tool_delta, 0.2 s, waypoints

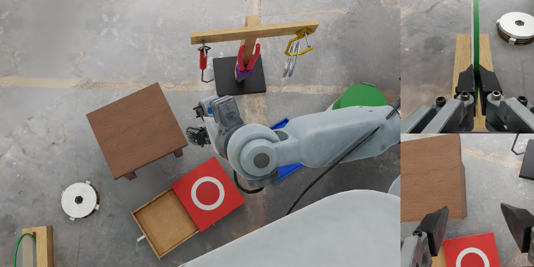R -1 909 251, -32 86 40, 89 12 44, 59. L -462 1073 -140, -11 51 86, 99 0 13, 5. Camera 1200, 0 97 24, 100 0 0

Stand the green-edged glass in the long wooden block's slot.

R500500500500500500501 L495499503500500500495
